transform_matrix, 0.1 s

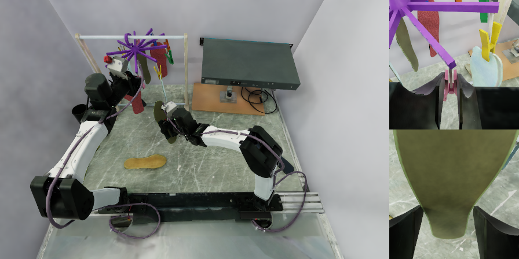R 339 117 128, 58 67 -46, 74 -67 -5, 63. L 427 214 353, 91 -41 -2, -41 -91 1, 14. Camera -123 6 856, 52 -3 -85, -2 -100 2
right matrix: 0.337 0.740 0.582 0.339 0.311 -0.671 0.673 0.117 0.889 -0.046 -0.456 0.128; gripper: 0.063
left matrix: 0.021 -0.414 0.910 0.427 0.004 -0.910 -0.414 0.214 1.000 0.012 -0.017 0.353; gripper: 0.014

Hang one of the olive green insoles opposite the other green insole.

right matrix: 0.143 0.800 0.583 0.367 0.225 -0.600 0.768 0.160 0.964 0.021 -0.266 0.164; gripper: 0.023
left matrix: 0.021 -0.414 0.910 0.427 0.004 -0.910 -0.414 0.214 1.000 0.012 -0.018 0.353; gripper: 0.000
